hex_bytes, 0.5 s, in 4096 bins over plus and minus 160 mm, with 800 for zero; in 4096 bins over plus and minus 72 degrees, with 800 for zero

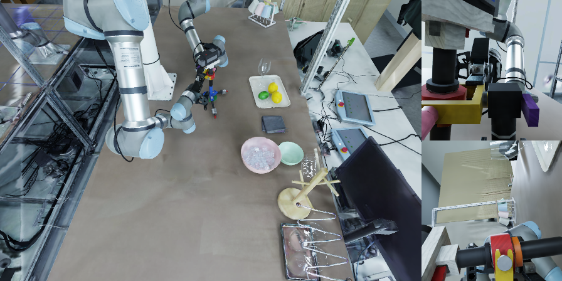R -41 795 1006, 40 1 92, -12 99 4, 18. L -59 838 1067, -37 18 -91, -93 -12 36, 38. Camera 1009, 0 82 58, 100 0 0

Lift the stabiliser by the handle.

800800800800800800FFF80080280C80080080091E
